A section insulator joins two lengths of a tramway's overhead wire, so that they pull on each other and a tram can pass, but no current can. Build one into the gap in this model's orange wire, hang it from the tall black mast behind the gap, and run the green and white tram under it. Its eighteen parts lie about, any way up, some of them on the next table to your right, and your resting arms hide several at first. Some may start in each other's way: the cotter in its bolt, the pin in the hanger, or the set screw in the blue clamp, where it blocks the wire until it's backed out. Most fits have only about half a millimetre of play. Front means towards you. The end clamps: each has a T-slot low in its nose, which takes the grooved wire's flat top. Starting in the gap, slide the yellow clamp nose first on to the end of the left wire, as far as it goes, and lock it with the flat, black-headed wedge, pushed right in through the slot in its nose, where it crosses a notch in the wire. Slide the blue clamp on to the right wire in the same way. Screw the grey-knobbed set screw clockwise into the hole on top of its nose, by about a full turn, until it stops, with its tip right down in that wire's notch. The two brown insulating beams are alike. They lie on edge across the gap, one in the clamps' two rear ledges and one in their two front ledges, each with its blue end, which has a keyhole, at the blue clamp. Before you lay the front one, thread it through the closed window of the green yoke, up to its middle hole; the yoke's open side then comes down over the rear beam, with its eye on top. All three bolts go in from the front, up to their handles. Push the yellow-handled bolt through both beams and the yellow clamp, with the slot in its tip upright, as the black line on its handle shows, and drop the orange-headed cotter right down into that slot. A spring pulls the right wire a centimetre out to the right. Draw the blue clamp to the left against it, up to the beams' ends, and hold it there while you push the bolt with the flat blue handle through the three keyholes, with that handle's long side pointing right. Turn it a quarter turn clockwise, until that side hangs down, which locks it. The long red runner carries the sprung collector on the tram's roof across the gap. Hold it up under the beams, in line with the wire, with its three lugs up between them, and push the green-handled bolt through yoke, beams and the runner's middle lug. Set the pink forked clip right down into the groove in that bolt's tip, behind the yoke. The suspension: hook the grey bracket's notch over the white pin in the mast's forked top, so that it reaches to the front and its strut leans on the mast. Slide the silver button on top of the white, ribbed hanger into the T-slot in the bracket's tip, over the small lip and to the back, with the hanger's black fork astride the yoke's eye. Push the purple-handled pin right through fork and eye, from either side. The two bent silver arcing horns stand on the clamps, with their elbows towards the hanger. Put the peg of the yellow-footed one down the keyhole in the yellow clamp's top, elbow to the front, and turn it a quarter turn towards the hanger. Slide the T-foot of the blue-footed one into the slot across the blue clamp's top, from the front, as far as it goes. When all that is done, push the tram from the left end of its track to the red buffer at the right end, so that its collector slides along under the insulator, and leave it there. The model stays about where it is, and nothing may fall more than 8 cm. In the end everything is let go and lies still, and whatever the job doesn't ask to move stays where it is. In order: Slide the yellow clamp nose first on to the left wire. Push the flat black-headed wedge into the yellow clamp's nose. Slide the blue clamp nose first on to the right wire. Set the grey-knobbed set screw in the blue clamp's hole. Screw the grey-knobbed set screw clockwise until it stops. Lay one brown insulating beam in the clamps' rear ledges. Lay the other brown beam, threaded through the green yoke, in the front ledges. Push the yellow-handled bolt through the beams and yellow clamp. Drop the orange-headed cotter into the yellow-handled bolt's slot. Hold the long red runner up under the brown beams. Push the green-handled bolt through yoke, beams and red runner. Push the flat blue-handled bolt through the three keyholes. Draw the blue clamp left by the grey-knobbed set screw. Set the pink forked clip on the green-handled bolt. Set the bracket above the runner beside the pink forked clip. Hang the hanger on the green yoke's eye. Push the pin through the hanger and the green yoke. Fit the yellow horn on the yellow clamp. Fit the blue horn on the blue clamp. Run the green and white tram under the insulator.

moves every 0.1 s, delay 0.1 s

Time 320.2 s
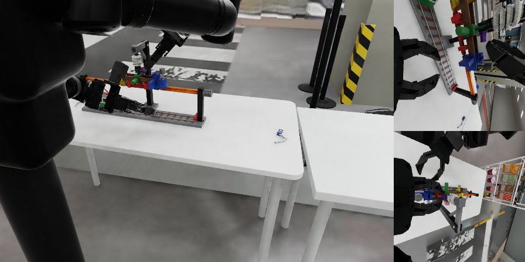C531 R451582520438572533528481594022e515521417 L457620501558550564574500433044e341564434

R503494497
R501498499
hold
hold
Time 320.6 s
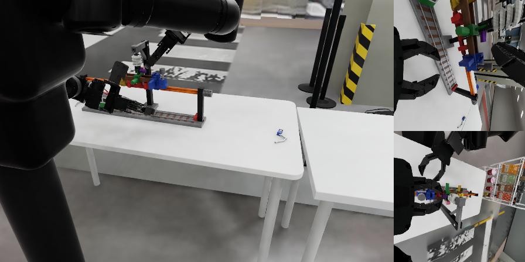C531 R452581519438572533528481594022e517520415 L457620501558550564574500433044e340564434

R499501489499498500500 L490499501499498500476
R498503479499496500500 L479497503499497500476
R491508466498493501500 L462496506499495500481
R482514456498491502500 L451494507498494499491
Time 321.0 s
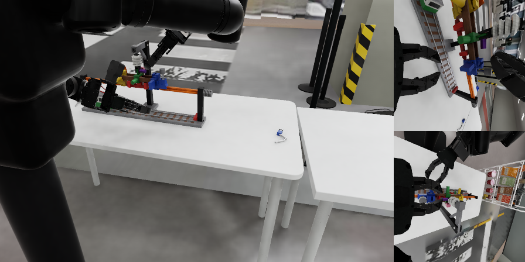C531 R451581512437572529523481596022e519520412 L449619503555551566577500436023e333563433

R468520453498491503500 L441494510497492499500
R459523454498492504500 L437492513497491499500
R448525464498493505500 L435493515498491499500
R443528476498495505500 L434494516498490499500
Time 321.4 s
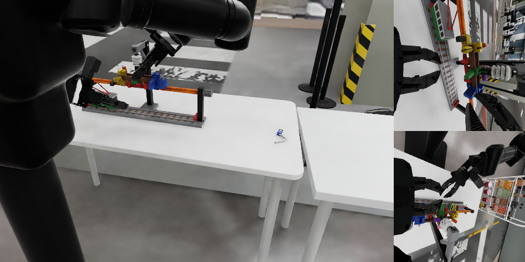C531 R436589496431569521514483598022e520525409 L423617508547553570584497446021e317558429

R442528488498498505500 L434497517497489499500
R445528496497500505500 L435497519497489499500
R457525503497501503500 L435500522496488499500
R466522505498502502500 L436502524496487500500
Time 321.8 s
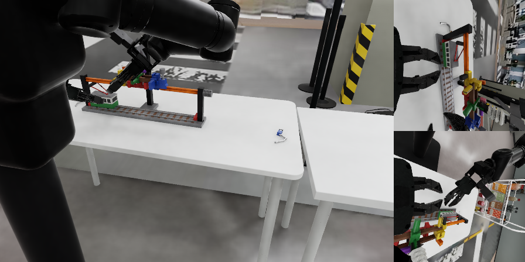C531 R414599494426564518513487598022e512532414 L396617516536557574591493460021e304551425

R477515506 L437506529496486500500
R484512504499501501500 L438509532496485500500
R493507503 L443513535496484500500
R498504500 L449515537496484500500
